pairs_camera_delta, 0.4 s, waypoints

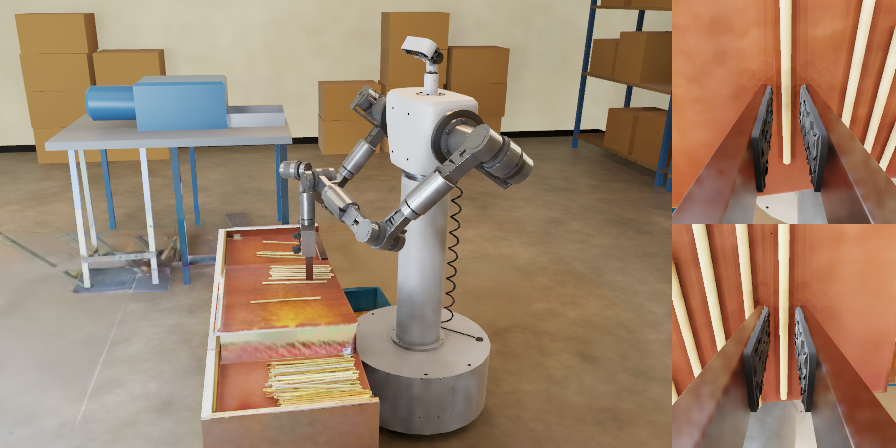R -95 124 2198, 3 98 22, -2 -22 98, 13. L -86 165 2023, 1 96 28, -3 -28 96, 15. Camera 922, 0 -94 -34

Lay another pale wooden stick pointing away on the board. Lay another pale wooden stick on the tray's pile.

R: position x=+0 y=+14 z=+3 rotation rx=+0.3 ry=-0.1 rz=+0.2 grip=-4 | L: position x=-1 y=+14 z=+4 rotation rx=-0.1 ry=-0.2 rz=+0.1 grip=-5
